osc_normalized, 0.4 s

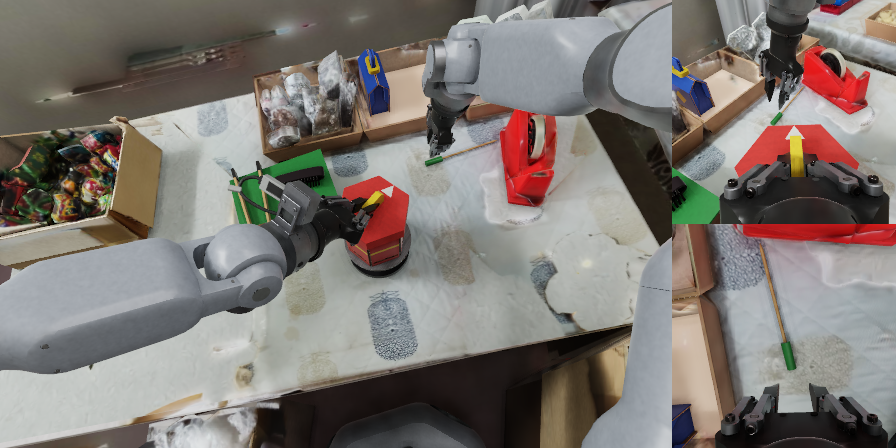R 624 -298 86, 17 6 -98, -96 23 -15, 33. L 474 -126 208, 41 -66 -63, -85 -53 0, 12. Camera 137 -56 851, 45 0 -89, -27 -95 -14

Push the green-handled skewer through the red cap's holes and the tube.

[0.042, -0.010, -0.046, -0.170, 0.136, 0.374, 0.28, 0.000, 0.000, 0.000, 0.000, 0.000, 0.000, 1.00]
